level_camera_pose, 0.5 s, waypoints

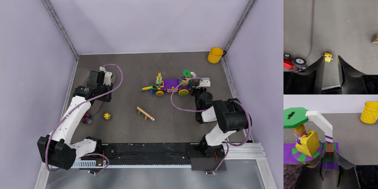R 292 838 546, 0 1 100, 100 1 0, 16. L -225 784 430, 13 83 55, 97 0 -24, 26. Camera 954, -4 87 49, 100 4 0
R573710386500501600600501500016 L444696358513583555597500476026

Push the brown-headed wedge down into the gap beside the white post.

R573710386500501600600501500030 L442695355511590543599492492060
